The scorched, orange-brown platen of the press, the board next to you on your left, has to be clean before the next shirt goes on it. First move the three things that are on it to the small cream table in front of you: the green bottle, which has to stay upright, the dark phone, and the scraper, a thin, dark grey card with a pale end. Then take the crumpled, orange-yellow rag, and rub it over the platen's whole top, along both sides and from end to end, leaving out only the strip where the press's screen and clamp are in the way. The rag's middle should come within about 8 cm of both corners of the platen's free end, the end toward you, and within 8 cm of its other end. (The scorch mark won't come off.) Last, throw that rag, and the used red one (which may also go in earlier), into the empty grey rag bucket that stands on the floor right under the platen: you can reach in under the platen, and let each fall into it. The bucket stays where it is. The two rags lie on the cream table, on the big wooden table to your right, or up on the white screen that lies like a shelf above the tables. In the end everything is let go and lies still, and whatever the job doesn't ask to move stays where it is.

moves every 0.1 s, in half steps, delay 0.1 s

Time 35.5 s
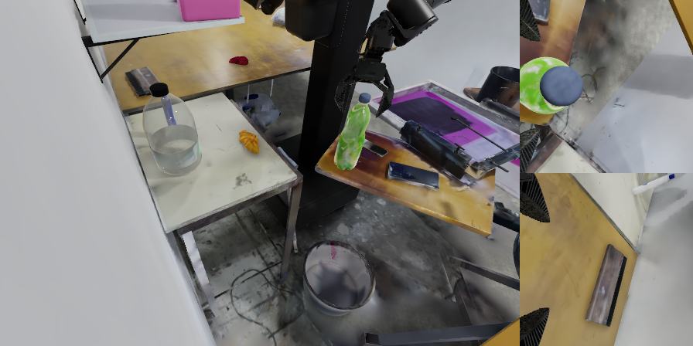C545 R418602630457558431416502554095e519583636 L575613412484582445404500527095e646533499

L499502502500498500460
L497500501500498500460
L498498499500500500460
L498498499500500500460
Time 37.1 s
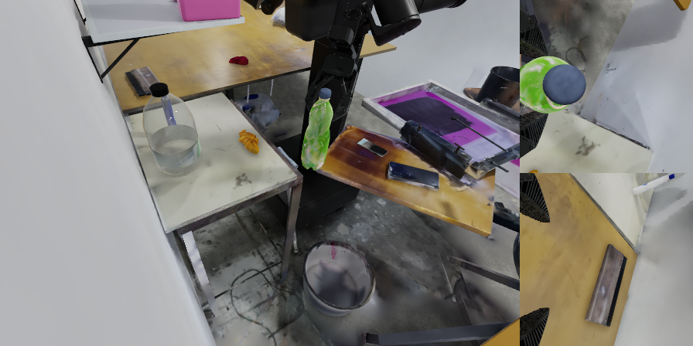C545 R418602630457558431416502554095e519583636 L541605404468582453418501557059e637530462

L355502464501528503490
L357504465501522503490
L356504462499518502490
L357506465500514500490
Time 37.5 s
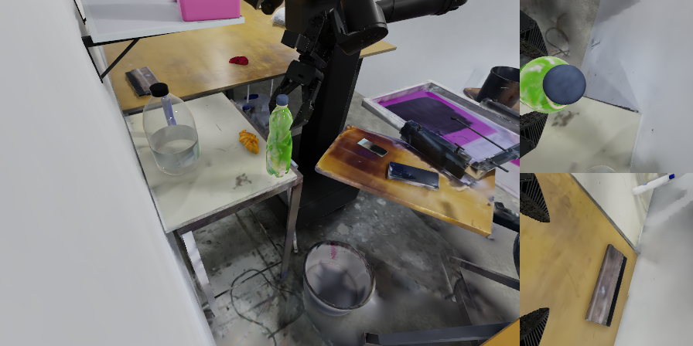C545 R418602630457558431416502554095e519583636 L510606396459582460430500572059e614527435

L357508465500512500490
L357510465499510502490
L358510466499506502490
L371516469500504500490
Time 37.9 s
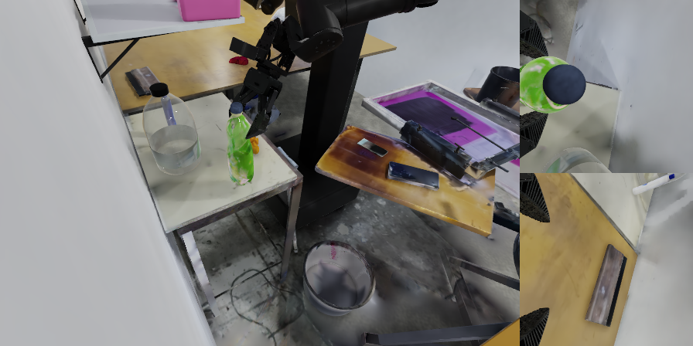C545 R418602630457558431416502554095e519583636 L485607390456582463435500576059e591523423

L381520472
L424536479
L461550490500502500490
L491552496
